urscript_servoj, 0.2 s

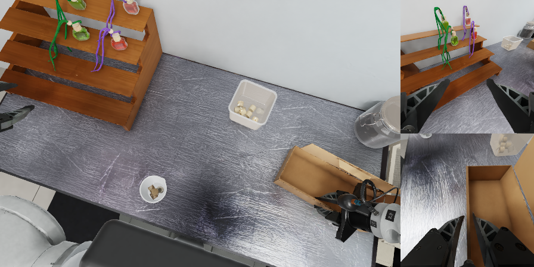R joints -145 -9 110 -106 23 2 49, 263 -298 43, 11 52 -85, 98 -21 0, 24. L joints 130 -55 -153 -93 -17 14 -80, 260 508 184, 73 -39 -56, -49 -87 -3, 82. Camera 117 -11 821, 29 9 -95, 31 -95 0
servoj([-2.5334, -0.1591, 1.9179, -1.8459, 0.3962, 0.0296, 0.8532]) # right
rq_move(180) # right
servoj([2.2649, -0.9620, -2.6657, -1.6167, -0.2904, 0.2486, -1.4033]) # left
rq_move(0) # left

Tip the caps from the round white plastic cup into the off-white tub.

servoj([-2.5400, -0.1869, 1.9498, -1.8511, 0.3773, 0.0353, 0.8843]) # right
rq_move(178) # right
